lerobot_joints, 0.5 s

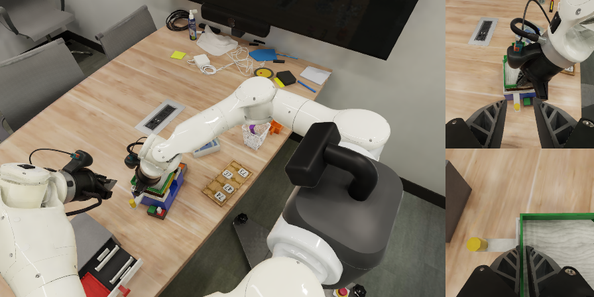R joints -7 -78 -6 -77 135 29 -61, 523 60 141, 43 11 -89, 26 -97 0, 3. L joints -3 -37 -4 -75 -42 29 -74, 508 161 315, 11 -64 -76, -99 -16 0, 30. Camera 31 322 956, 34 -52 -78, -83 -56 1
{"right_j1.pos": -7.4, "right_j2.pos": -77.9, "right_j3.pos": -6.1, "right_j4.pos": -77.4, "right_j5.pos": 135.2, "right_j6.pos": 29.0, "right_j7.pos": -61.4, "right_grip.pos": 3, "left_j1.pos": -3.3, "left_j2.pos": -36.7, "left_j3.pos": -4.5, "left_j4.pos": -75.0, "left_j5.pos": -41.6, "left_j6.pos": 28.7, "left_j7.pos": -73.5, "left_grip.pos": 33}

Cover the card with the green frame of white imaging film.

{"right_j1.pos": -8.7, "right_j2.pos": -78.5, "right_j3.pos": -6.7, "right_j4.pos": -76.0, "right_j5.pos": 133.8, "right_j6.pos": 28.5, "right_j7.pos": -60.0, "right_grip.pos": 0, "left_j1.pos": -3.3, "left_j2.pos": -36.7, "left_j3.pos": -4.5, "left_j4.pos": -75.0, "left_j5.pos": -41.6, "left_j6.pos": 28.7, "left_j7.pos": -73.5, "left_grip.pos": 33}
